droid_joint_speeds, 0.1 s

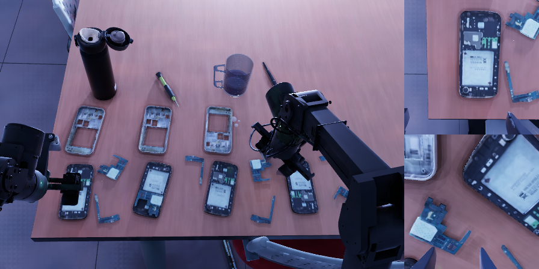R joints 7 116 91 -64 1 64, 387 -256 53, 0 -1 -100, -83 -55 0, 33. L joints -13 87 70 -53 -3 -6, 330 236 121, 31 -3 -95, -10 -99 0, 81. Camera 1 4 868, 51 -10 -86, -10 -99 6

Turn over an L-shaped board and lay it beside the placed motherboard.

[-0.37, 0.07, 0.10, -0.01, -0.01, -0.04, 0.63, 0.00, 0.00, 0.00, 0.00, 0.00, 0.00, 0.08]
